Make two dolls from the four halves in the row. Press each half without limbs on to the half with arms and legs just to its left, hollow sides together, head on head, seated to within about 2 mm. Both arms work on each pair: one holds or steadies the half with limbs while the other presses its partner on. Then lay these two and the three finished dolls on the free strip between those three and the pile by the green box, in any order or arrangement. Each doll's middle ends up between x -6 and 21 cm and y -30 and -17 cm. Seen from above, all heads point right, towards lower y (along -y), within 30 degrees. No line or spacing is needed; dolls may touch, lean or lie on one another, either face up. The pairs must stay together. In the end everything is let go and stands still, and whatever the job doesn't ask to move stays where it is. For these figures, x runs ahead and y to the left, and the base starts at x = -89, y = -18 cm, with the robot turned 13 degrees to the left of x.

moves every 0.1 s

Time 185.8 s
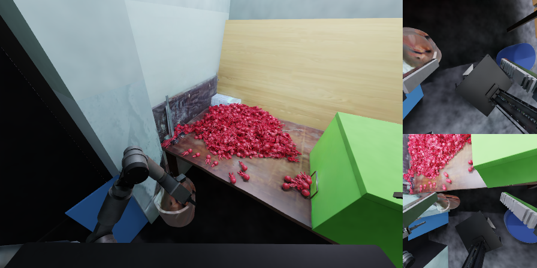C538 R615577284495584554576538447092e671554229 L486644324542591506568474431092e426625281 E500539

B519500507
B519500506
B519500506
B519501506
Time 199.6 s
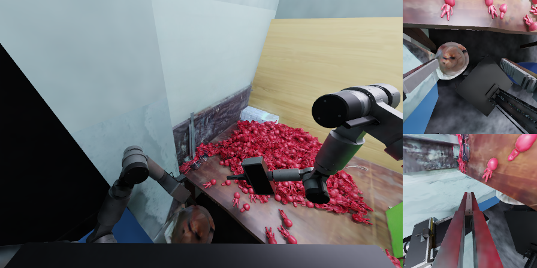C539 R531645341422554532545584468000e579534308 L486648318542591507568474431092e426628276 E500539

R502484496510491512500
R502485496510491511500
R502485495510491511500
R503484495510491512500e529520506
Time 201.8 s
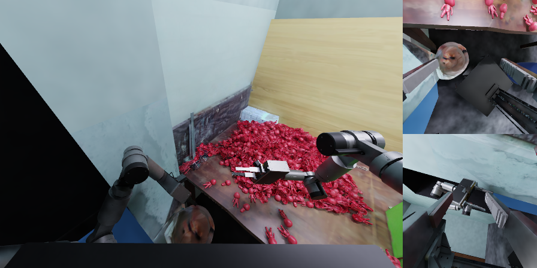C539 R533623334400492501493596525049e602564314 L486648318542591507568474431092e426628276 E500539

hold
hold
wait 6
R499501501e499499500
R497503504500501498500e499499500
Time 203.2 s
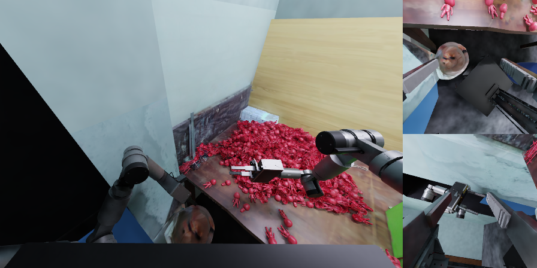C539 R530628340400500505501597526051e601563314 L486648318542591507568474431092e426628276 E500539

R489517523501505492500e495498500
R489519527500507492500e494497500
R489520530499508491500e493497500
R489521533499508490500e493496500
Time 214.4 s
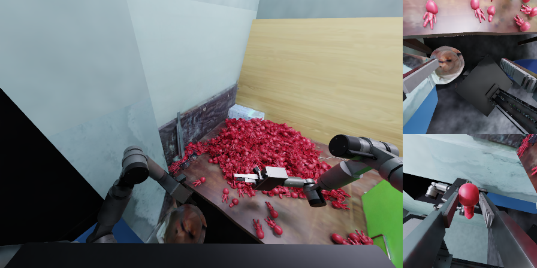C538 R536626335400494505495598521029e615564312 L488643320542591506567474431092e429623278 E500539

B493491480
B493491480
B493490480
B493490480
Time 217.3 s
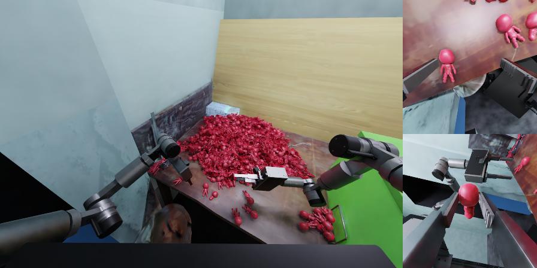C539 R536626335400494504495598521029e615565313 L478666361518598511563497422092e423607298 E500539

L478512531502500505500e496484513
L483508523502500503500e496489509
L490504513e498493506
L496501505e500497502
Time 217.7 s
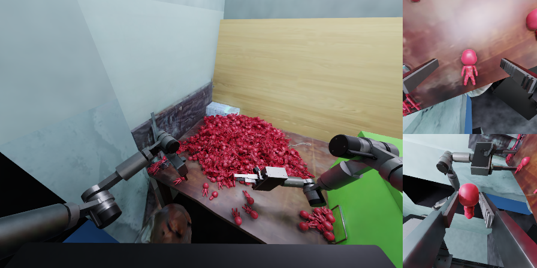C539 R536626335400494504495598521029e615565313 L474668367516598513563500422092e421603301 E500539

L499501501
L500501500
hold
hold
L501504501500499501460
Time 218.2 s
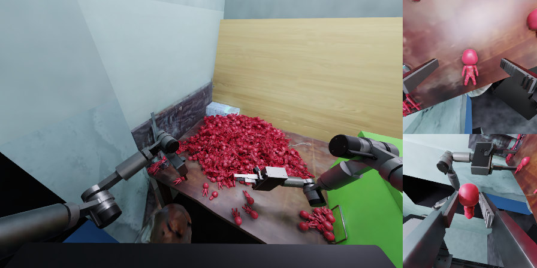C539 R536626335400494504495598521029e615565313 L474668367516598513563500423087e422603301 E500539

L503508501500499501460
L503509501500499500470
L503510502500498500483
L502512501500499500494
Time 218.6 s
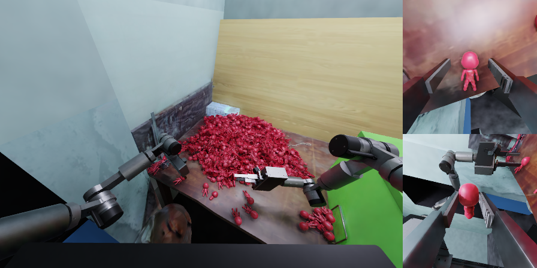C539 R536626335400494504495598521029e615565313 L475672368515598513565500424055e423603301 E500539

L501513500
L500513500
L500511500
L500509500
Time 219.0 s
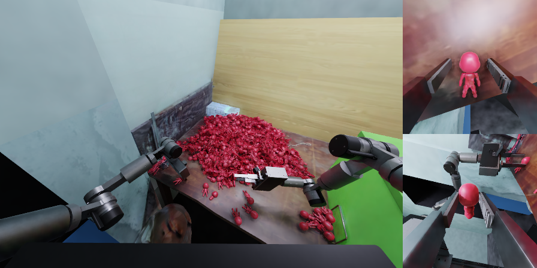C539 R536626335400494504495598521029e615565313 L475677368515598513565500424053e424604300 E500539

L500505500500500500460
L500501500500500500460
L500500500500500500460
L500500500500500500471
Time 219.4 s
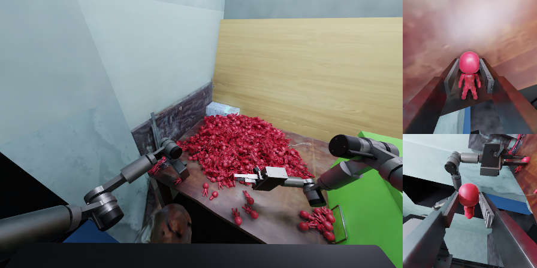C539 R536626335400494504495598521029e615565313 L475678368515598513565500424029e424604300 E500539

L500500500500500500472
L500500500500500500472
L500491500
L500482500
L505485498499499497490
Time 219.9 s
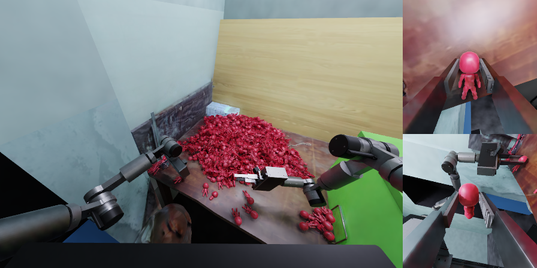C539 R536626335400494504495598521029e615565313 L476673368517598513565499424029e423604300 E500539

L509492494497498494490
L510493493497497493490
L511493494498497493490
L509495495498498494490
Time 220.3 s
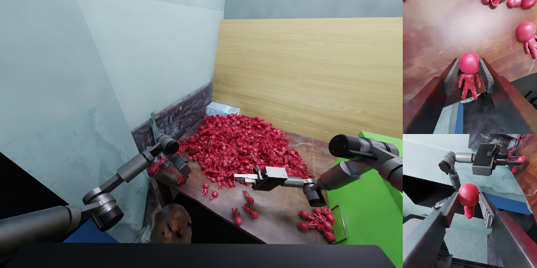C539 R536626335400494504495598521029e615565313 L480670366525596510567491426029e423605299 E500539

L514491491496497490490
L521486486495495486490
L524484485494494484490
L523484485494495484490
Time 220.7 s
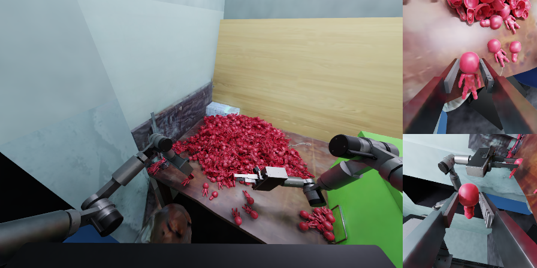C539 R536626335400494504495598521029e615565313 L489664360544590506568471432029e422609296 E500539

L523484485494495484490
L523484485494494483490
L522483486494494483490
L521484486494494484490
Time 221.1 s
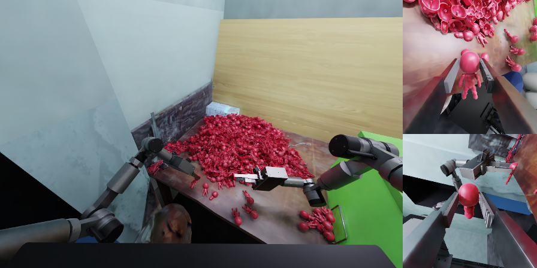C539 R536626335400494504495598521029e615565313 L499656353566575503563447443029e422616289 E500539

L521483487494495484490
L522483486494495484490
L521483487494494484490
L521482487494494483490
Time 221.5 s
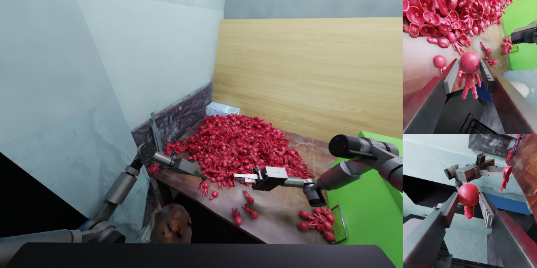C539 R536626335400494504495598521029e615565313 L507649348580559503553431451029e425621282 E500539

L519482487494495484490
L520482487494495484490
L519482488494494484490
L518482488494494483490
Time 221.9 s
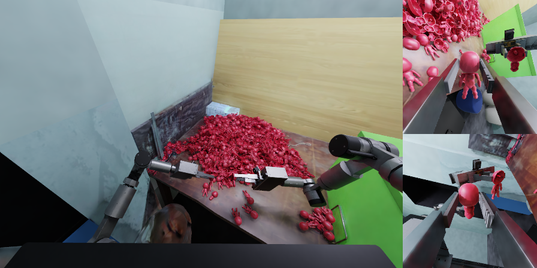C539 R536626335400494504495598521029e615565313 L517640343593535507535414464029e430626270 E500539

L518482489494495484490
L518481489494495484490
L518480489494494483490
L518481489494494483490
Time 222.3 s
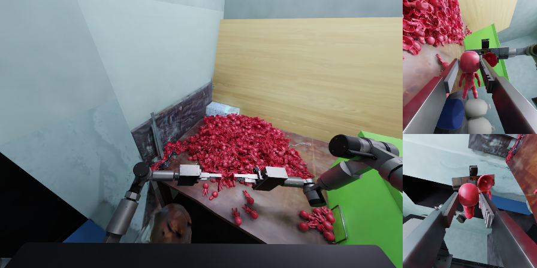C539 R536626335400494504495598521029e615565313 L524632339598515512518406472029e436628261 E500539

L517481489494495484490
L516480490494495484490
L509489495497497491490
L502497498499499497490e498502496
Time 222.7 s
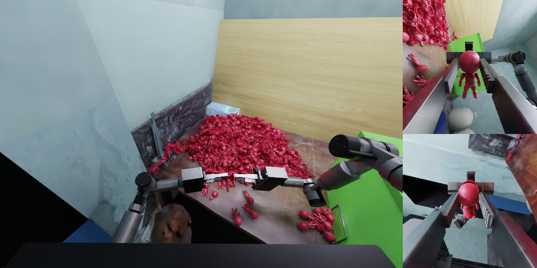C539 R536626335400494504495598521029e615565313 L529626336599499517502402479029e442628253 E500539

Le495503500
hold
hold
hold
R497500502
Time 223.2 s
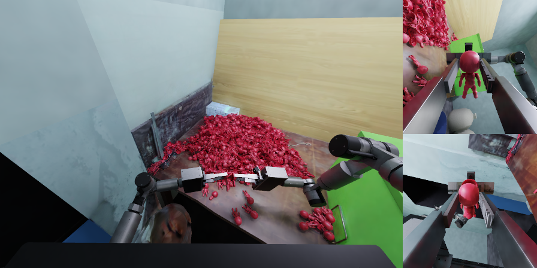C539 R536626335400494504495598521029e615565313 L529626336599499517502402479029e441629253 E500539

R494500503500500501490
R492500502
R492500501
R493500501
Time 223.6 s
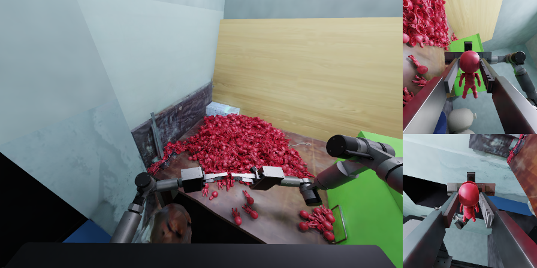C539 R533626335400493504494597521029e614565313 L529626336599498517502402479029e441629253 E500539

R493500501
R496500500
R497500500
R497500500
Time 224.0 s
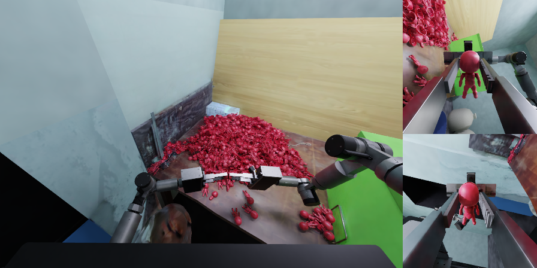C539 R531626336400493504494598521029e613565313 L529626336599499517502402479029e440629253 E500539

R497500500
R497500500
R496499500
R496499501
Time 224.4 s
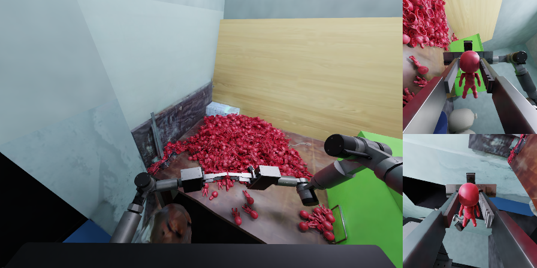C539 R530626336400493505494598520029e612565313 L528626336598499517502403478029e440629253 E500539

R496500500
R496500500
R496500500
R495500499
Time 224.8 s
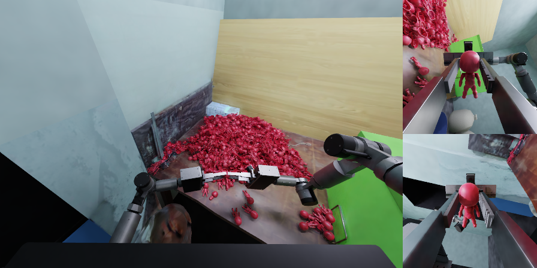C539 R529626337400493505494598521029e612565314 L528626337598499518503402478029e440629253 E500539

R500500500
R500500500
R498500499
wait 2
L501500499499500500529
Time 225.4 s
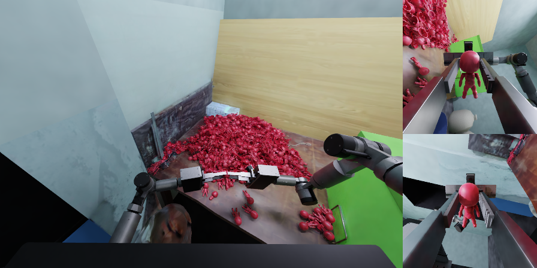C539 R529626337400493505494598521029e612565314 L528626337598499518503402479032e440629253 E500539

L501500499499500500529
R498499499 L502500499500501500523
L500501500501500500510
hold
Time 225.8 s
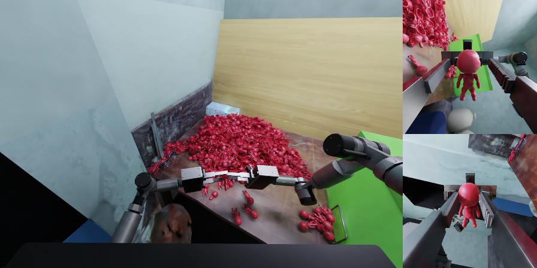C539 R528626336400493504494598521029e611565314 L529625336598498517502402479057e441629253 E500539

hold
hold
L494500501
L488499501
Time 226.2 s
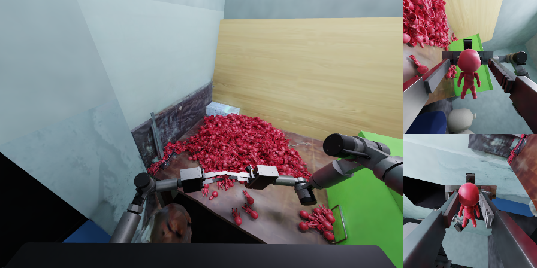C539 R528626336400493504494598521029e611565314 L527626336598498517502402479057e440629253 E500539

L486499501
L487499501
L488499501e488504502
L477486502e484505504
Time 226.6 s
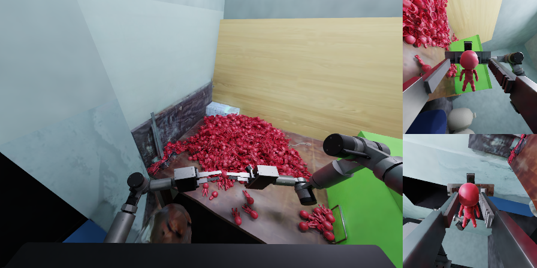C539 R528626336400493504494598521029e611565314 L519623336598498517502402479057e435631253 E500539

L465472503
L479482502
L495497500
hold
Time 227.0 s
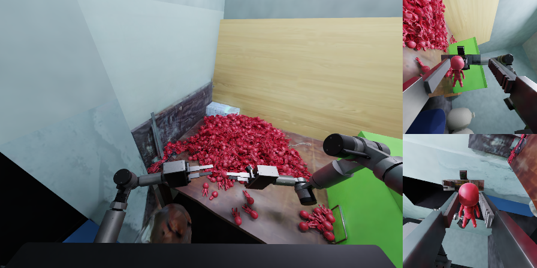C539 R527627338400493505494598521029e610566315 L512618339598498518502402479057e430632257 E500539

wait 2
R500501501499501499490e500499500
R499504506497502498490e500496500
R499508512495503495490e499494501
R499511516492505492490e499488501
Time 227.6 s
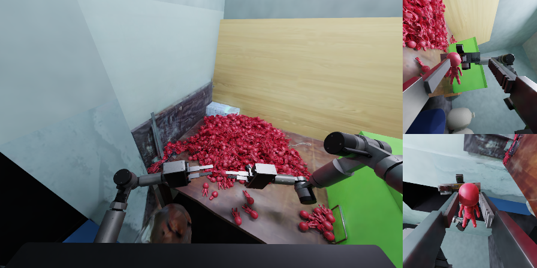C539 R526629341400498508500599516029e609563316 L512618339598498518502402479057e430632257 E500539

R500514520489507491490e499485501
R502517524487509489490e499482501
R505520526485511487490e498479501
R510522527483513486490e498476500
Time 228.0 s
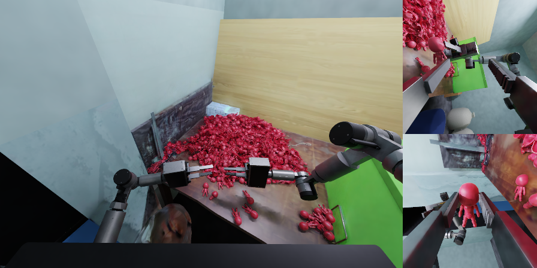C539 R528637352404519521518598493029e609555316 L512618339598498518502402479057e430632257 E500539

R515524526481514486490e498475500
R520525523479516486490e497474499
R526526519478518485490e497471497
R532525513478519485490e498471496
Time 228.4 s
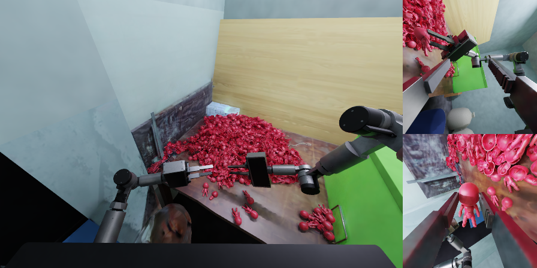C539 R538648361418547533531585457029e608544315 L512618339598498518502402479057e430632256 E500539

R538525507477521485490e497470495
R542523499476523486490e497470494
R546520491476523486490e497470492
R549517483476524486490e497470491
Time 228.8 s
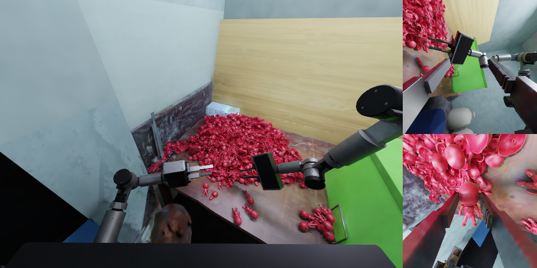C539 R556657359443574535524556420029e606532312 L512618339598498518502402479057e430632256 E500539

R551513476478524486490e497471490
R550508471479523486490e498472489
R549504464479524487490e498474488
R546500461482522488490e498476488
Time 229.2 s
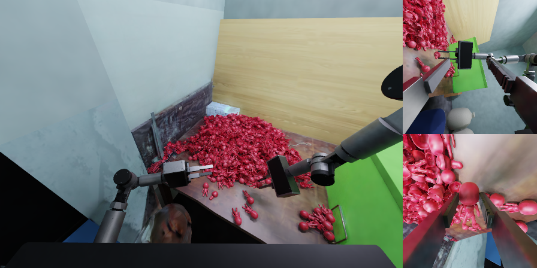C539 R577661345470592524499524403029e605520308 L512618339598498518502402479057e430632256 E500539

R542497460484520488490e498479489
R539494460486518488490e498480489
R533493461487517490490e497483490
R528492465489515491490e498486491
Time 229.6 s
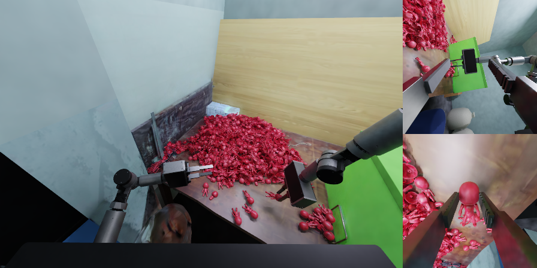C539 R593659329490599509474506404029e605513304 L512618339598498518502402479057e430632256 E500539

R521493471491512493490e498489493
R515494479494508495490e499492495
R509496486497505497490e500495496
R504499494e500498498
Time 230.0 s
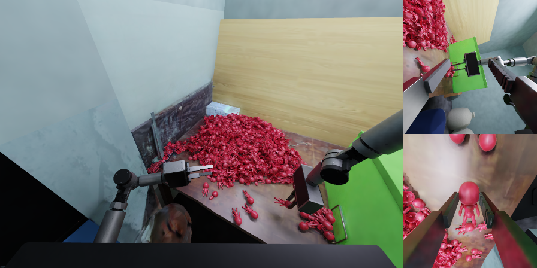C539 R598657321497600502465501406029e604510302 L512618339598498518502402479057e430632256 E500539

R502500498
hold
R500500498
R500500498
R501500498
hold
R500506499
R500512499
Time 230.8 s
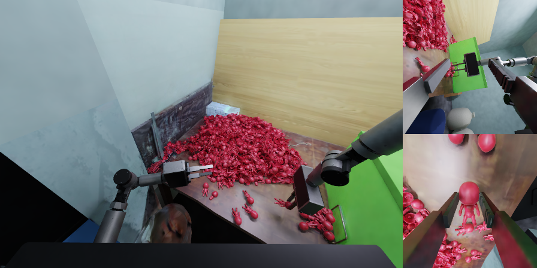C539 R598658321497600502465501406029e603511303 L512618339598498518502402479057e430632256 E500539

R500515498
R500514499
R500509499e499508505
R500509499e500508505
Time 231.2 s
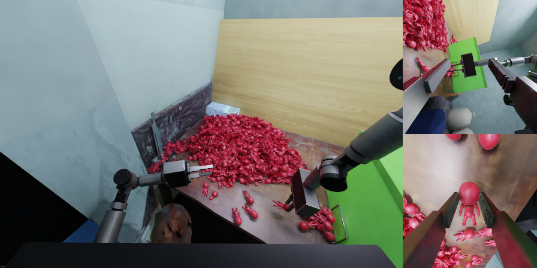C539 R598663321497600502465501406029e600515306 L512618339598498518502402479057e430632256 E500539

R501512499499500500490
R501514498
R500514499e486513508
R500509499
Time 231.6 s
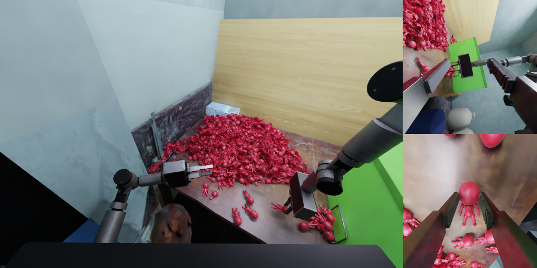C539 R599668320497600501465500406029e597520309 L512618339598498518502402479057e430632256 E500539

R500509499
R500513499
R500513499
R500506500500500500515
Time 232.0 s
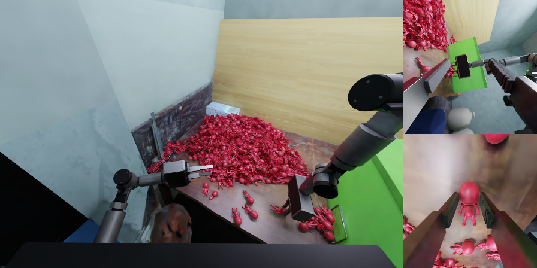C539 R599673320497600501465500406030e594524311 L512618339598498518502402479057e430632256 E500539

R500501499500500500515
R500500500500500500511
hold
hold
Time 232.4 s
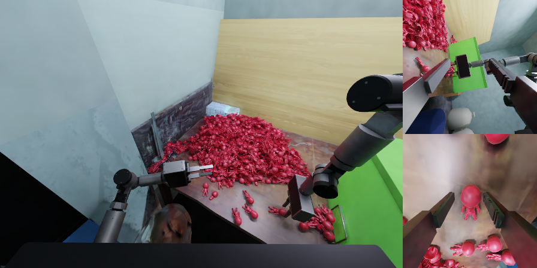C539 R599673320497600501465500406042e595523311 L512618339598498518502402479057e430632256 E500539

hold
R500489500
R500477500
R493468503500492500507
R486463504500484500507
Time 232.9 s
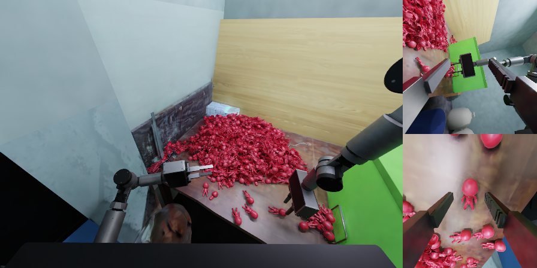C539 R596660321497600500476500403049e601514305 L512618339598498518502402479057e430632257 E500539

R477464508501482500500
R469467511501482500500e504480484
R481482507501490500500e499489492
R495495502
